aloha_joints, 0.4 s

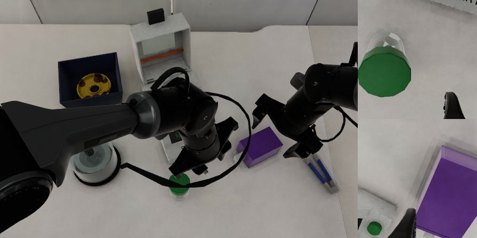R joints 12 103 -55 13 39 47, 311 -184 85, 5 19 -98, -67 -72 -18, 79. L joints -51 115 -78 -10 46 -83, 247 -48 104, 1 -22 -98, 63 -76 18, 33. Camera 3 7 713, 49 1 -87, 1 -100 0
[-0.895, 2.008, -1.366, -0.170, 0.802, -1.451, 0.33, 0.203, 1.792, -0.966, 0.232, 0.687, 0.812, 0.80]

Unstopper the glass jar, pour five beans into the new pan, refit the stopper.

[-0.790, 1.881, -1.164, -0.429, 0.757, -1.496, 0.57, 0.323, 1.678, -0.825, 0.062, 0.487, 0.735, 0.80]
